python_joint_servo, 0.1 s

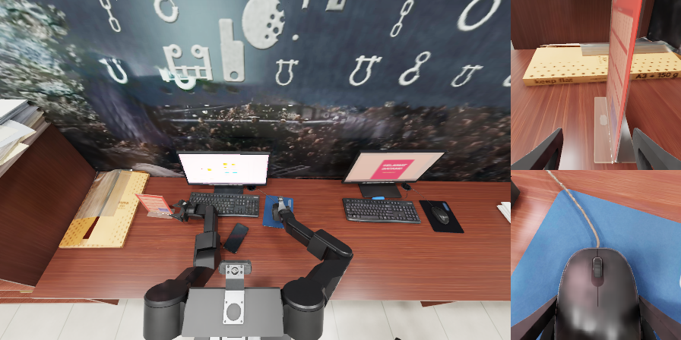R joints -44 38 72 -83 -66 -30 30, 542 -214 18, 65 15 -74, 21 -98 -1, 61. L joints 36 8 12 54 -4 79 2, 495 392 107, 11 99 -13, 99 -11 0, 58. Camera -57 -45 1173, 62 -2 -78, -1 -100 2
right.servo_j([-0.776, 0.665, 1.258, -1.455, -1.154, -0.527, 0.522])
right.gripper.move(0.061)
left.servo_j([0.626, 0.141, 0.209, 0.939, -0.074, 1.381, 0.030])
left.gripper.move(0.058)

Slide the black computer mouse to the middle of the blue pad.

right.servo_j([-0.775, 0.667, 1.256, -1.455, -1.153, -0.537, 0.521])
right.gripper.move(0.048)
left.gripper.move(0.060)
